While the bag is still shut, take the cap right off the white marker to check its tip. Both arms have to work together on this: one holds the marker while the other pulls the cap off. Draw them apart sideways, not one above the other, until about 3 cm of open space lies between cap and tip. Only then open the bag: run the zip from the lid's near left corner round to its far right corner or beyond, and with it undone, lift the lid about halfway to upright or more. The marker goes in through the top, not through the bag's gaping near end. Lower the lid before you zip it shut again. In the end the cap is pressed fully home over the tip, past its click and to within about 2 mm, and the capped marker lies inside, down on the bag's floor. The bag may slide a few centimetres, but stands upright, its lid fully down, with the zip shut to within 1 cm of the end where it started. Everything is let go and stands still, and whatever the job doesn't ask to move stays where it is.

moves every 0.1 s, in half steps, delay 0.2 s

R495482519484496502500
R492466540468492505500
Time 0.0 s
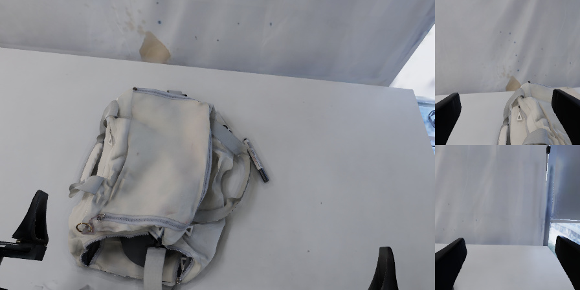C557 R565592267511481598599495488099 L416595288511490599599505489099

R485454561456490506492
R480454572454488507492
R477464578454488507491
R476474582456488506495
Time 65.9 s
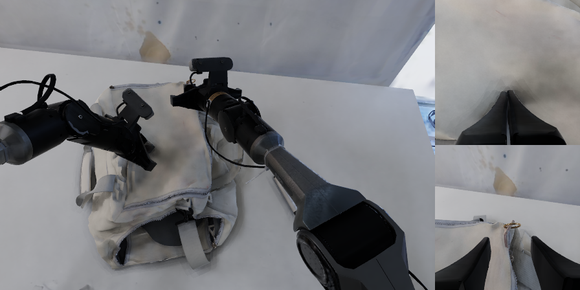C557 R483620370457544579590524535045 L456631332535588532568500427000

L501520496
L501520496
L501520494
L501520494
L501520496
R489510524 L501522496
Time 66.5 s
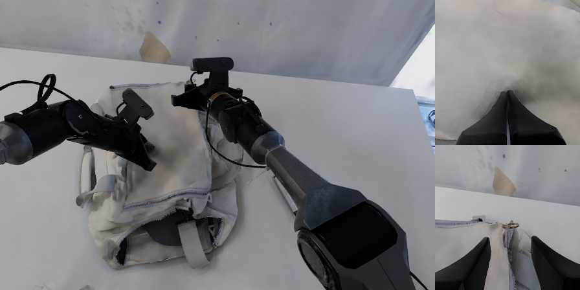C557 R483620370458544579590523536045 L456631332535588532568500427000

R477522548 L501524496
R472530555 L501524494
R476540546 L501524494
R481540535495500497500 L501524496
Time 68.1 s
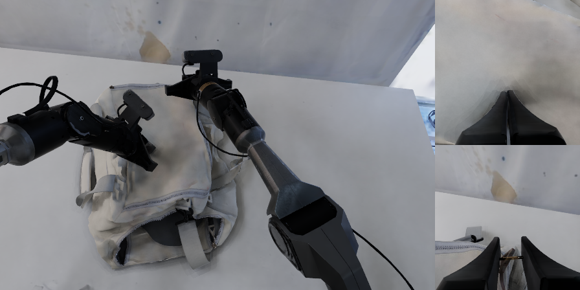C557 R478625382458542580591523535023 L456632332536588532569499427000

R515500461485494484490 L497478496
R514506456483494482490 L497468496
R511512454483492482490 L498458498
R507518450483492482490 L498456500
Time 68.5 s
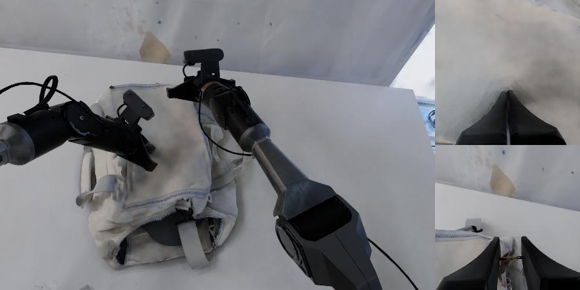C557 R480623377459549577591518536023 L456632332535589531568498427000

R503522449483490482490 L498454502
R494526446485488482490 L499460504
R488528445485488484490 L499464506506498499500
R498526446488490488490 L499468508506498499500
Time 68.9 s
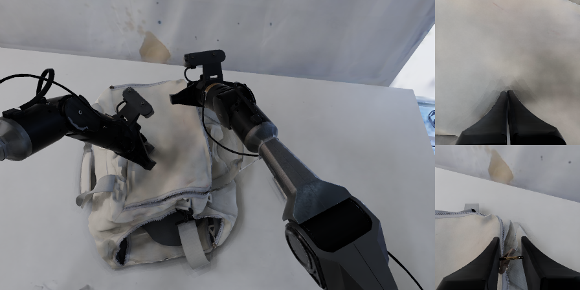C557 R483623371461557572591513538023 L456629331534590528568497427000

R503522441491492491490 L499470508506500497500
R510516442493494493490 L501470508506500497500
R512504448497496496490 L501470508508500497500
R513498450497496496490 L505468507508500497500
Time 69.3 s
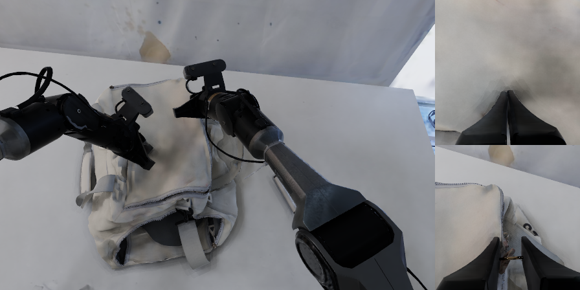C557 R486627362463564568591510540023 L455629331534590527569497427000

R515498451497496496490 L505470509508500497500
R517496451497496496490 L505470509508500497500
R514494456 L505470507508500497500
R505492467 L505470509508500497500
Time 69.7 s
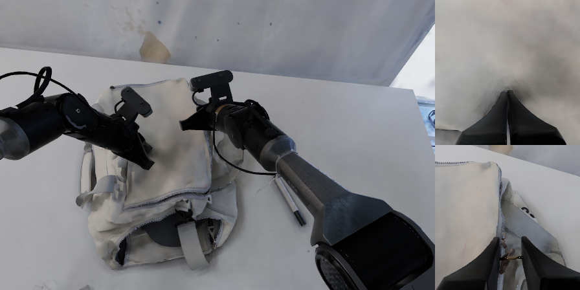C557 R490628354464566566591508541023 L455629331534590527569497427000

R502492471500496500490 L505468509508500497500
R502494475 L505470509508500497500
R502494475 L505470507508500497500
R503494479 L505468509508500497500
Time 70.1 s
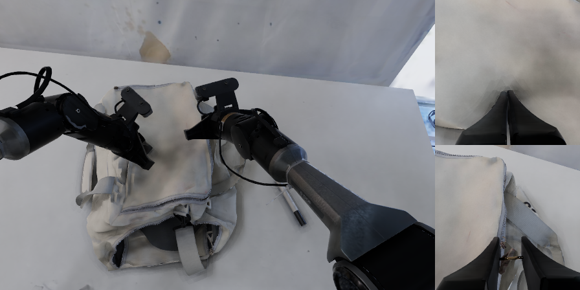C557 R492628349464567565591508542023 L455629331534590527569497427000

R502492486500498500490 L505470509508500497500
R499492492 L505470509508500497500
R497492496 L505470507508500497500
R496492503 L505468507508500497500
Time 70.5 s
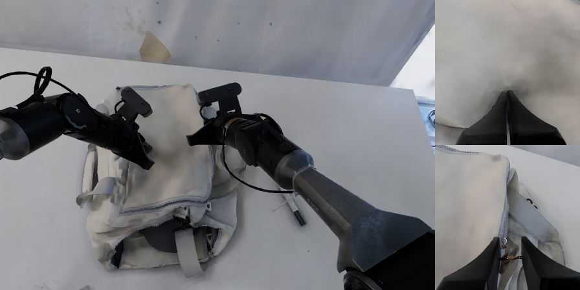C557 R493627347464567565590508542023 L455629331534590527569497427000

R497492508 L505468509508500497500
R498490512 L505470509508500497500
R498490512 L505470509508500497500
R499494510 L505470507508500497500
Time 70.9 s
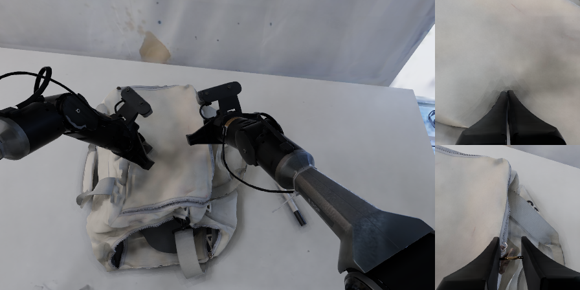C557 R493627347464567565590508543023 L455629331534590527569497427000

R499494506 L505470509508500497500
R499494506 L505470509508500497500
R499496504 L505470509508500497500
R499496504 L505470507508500497500
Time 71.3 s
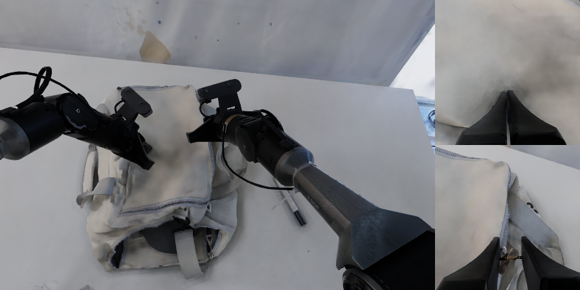C557 R493627348464567565590508543023 L455629331534590528569497427000

R501496504 L505470507508500497500
R499496504 L505472507508500497500
R499496504 L505474507508500497500
R499496504 L505474507508500497500
R499496504 L505474507508500497500
R499494504 L505474507506500497500
R501496504 L505476507506500497500
R500496502 L503480508
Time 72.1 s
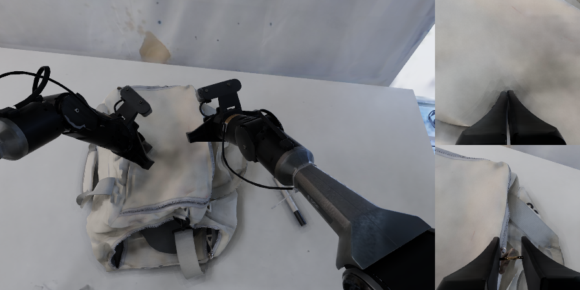C557 R493626348464567565590508543023 L455628331534590528568497427000

R500496502 L503482506
L503482506
L503482506
L503484504
L503484504
L503486504
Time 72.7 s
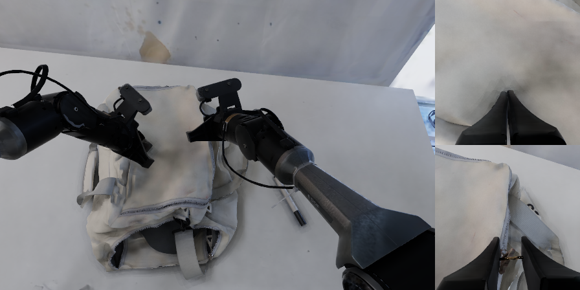C557 R493626348464567565590508543023 L456627331534589529568498427000

L503488504
L503490504
L502490502
L500490502
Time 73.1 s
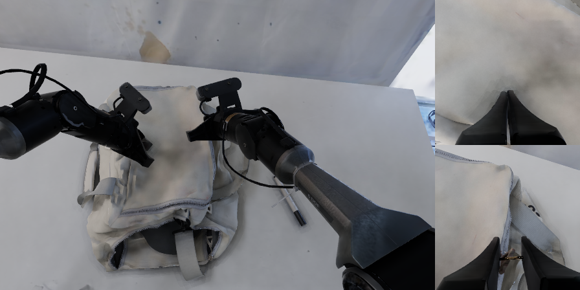C557 R493626348463567565590508543023 L456627331534589529568498427000

L500490502
L502490502
L502490502
L500492502
L502492502
L502490502
L500490502
R500504502 L503500504
R500508502 L503510504
R500510500 L501518504
R498510500 L501526504
R498510500 L501524504
R498510498500500500527 L501526504
R498510498500500500527 L500526502
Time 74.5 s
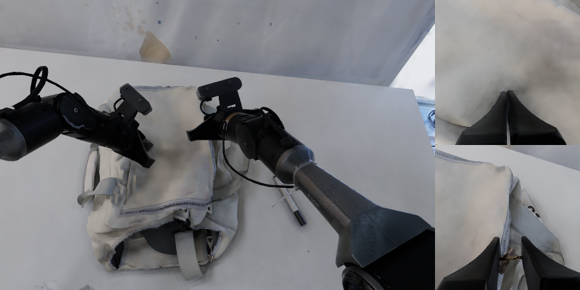C557 R493626349463567565590508543023 L456629332535589530568498427000

R498512498500500500522 L500524502
R499512496 L500526500
R499514496 L498532498
R499516494 L498532498
